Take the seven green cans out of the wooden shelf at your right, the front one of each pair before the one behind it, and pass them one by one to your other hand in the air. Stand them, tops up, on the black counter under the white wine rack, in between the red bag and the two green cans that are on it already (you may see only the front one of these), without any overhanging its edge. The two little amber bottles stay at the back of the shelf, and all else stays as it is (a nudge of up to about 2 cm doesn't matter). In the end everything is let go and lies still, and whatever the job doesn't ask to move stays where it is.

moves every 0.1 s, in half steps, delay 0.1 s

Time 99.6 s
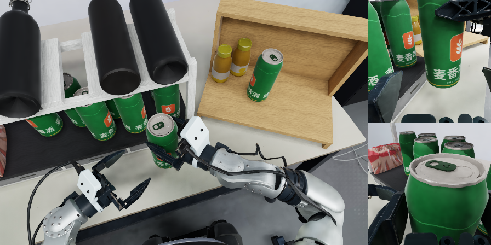C560 R485617311416509553553501585066e566622273 L475631296572504570570501428085e446646223

R489472490507496509490 L498510500494498499500
R489470490507494509490 L498510498494498499500
R489470490507494509490 L498510498494500499500
R491470491507496509490 L498510498
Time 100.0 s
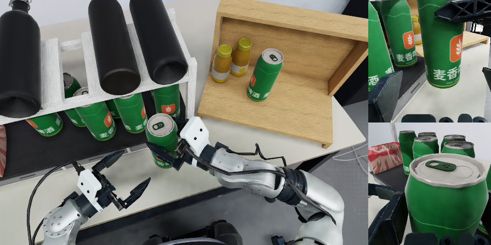C560 R485618311416509553553501585066e566622273 L475631296571505570570501428085e446646223

R491470493507496509490 L498510498494500497500
R491470493507496509490 L498510500494498497500
R491470493507496509490 L498510500494498497500
R491470493507496509490 L498510498494498497500
R491470493507496509490 L498510498494500497500
R491470493507496509490 L498510498494500497500
R493474493505496507490 L498510498494500497500
R495482493503496505490 L498510498
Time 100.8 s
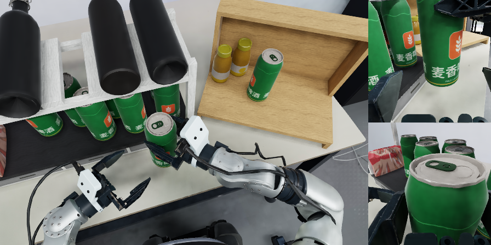C560 R485616310415506552553501585066e566622274 L475631296571505570570501428085e446646223

R497490495 L498510500494498497500
R499492496 L498508500
R498494498 L498508498
R498494498 L500508498
R498494498 L500508498
R498494498 L500506498
R498494498 L500506498
R498494498 L500506498
R498494498 L498506498
R498494498 L498506498
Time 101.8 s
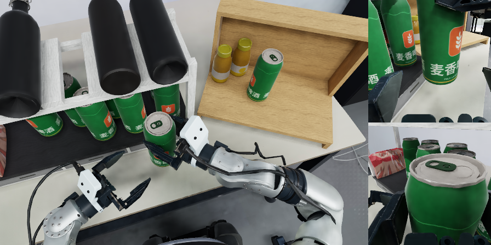C560 R484615310415505552552501585066e566622274 L475631296571505570570500429085e446646223

R498496498 L498506500
L498506500
L498506500
L498506500
L518502517
L537498532
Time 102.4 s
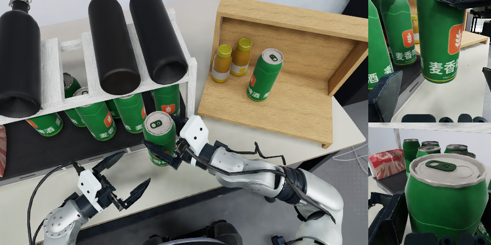C560 R484614310414504552552500586066e566622274 L476631296571504570570499429085e446646224

L553500547
L559506552493500503500
L539510536493500503500
L532512531493498503500
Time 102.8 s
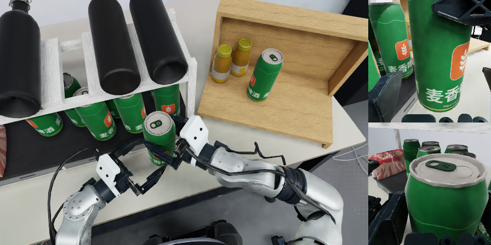C560 R484614310414504552552500586066e566622274 L485629304572504569569498428085e449647232

L531512533
L531506533
L522508526
L512508514497500504467
